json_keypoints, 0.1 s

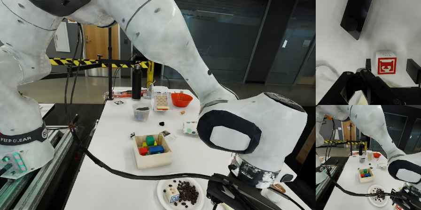R 609 -287 37, -4 1 -100, -70 72 4, 60. Camera 351 -505 463, 18 90 -40, 98 -16 9
{"arm": {"points": [613.3, -288.7, 157.1, 636.7, -315.5, 35.7, 581.1, -258.4, 38.6]}}

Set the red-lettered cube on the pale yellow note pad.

{"arm": {"points": [618.5, -288.5, 142.9, 646.1, -316.8, 22.8, 589.9, -260.0, 23.0]}}
